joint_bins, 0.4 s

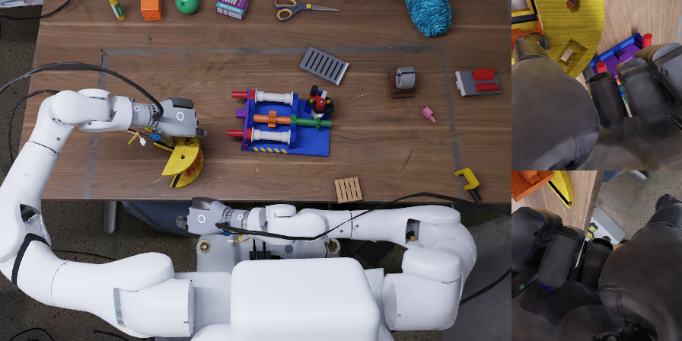R joints -25 -36 -89 -126 -80 0 29, 229 195 37, 33 13 -93, -35 -91 -25, 72, tips -66 -128 232, -65 -213 231, -25 -142 130, -7 -151 124, 12 -154 121. L joints 23 73 37 -101 61 -64 6, 432 226 131, 23 7 -97, 35 -94 1, 53, tips -58 135 229, -60 201 228, -20 146 129, -1 148 123, 18 153 118. Camera -14 54 1279, 29 -1 -96, -2 -100 0

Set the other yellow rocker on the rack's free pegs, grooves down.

128 128 128 128 128 128 128 198 128 128 128 128 128 128 128 128 128 128 128 128 128 128 128 130 127 128 129 133 129 131 24 128 128 128 128 128 128 128 128 128 128 128 128 128 128 128
